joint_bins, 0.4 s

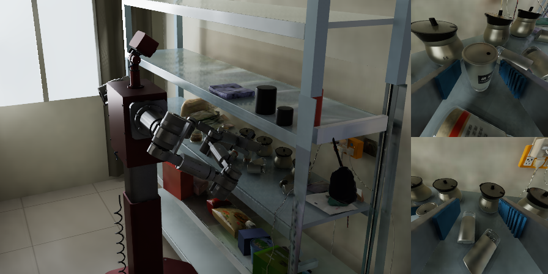R joints 149 -84 9 95 -3 -75 -105, 524 -84 121, 88 23 -41, 25 -97 -1, 56. L joints -107 -93 148 -98 21 56 -37, 525 42 57, 77 -45 -46, -51 -86 0, 57. Torso joints 166. Base. Camera -501 -1714 863, 39 85 -34, 91 -42 0

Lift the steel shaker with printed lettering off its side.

126 118 134 115 133 127 120 194 157 139 130 89 157 121 132 190 128 128 128 128
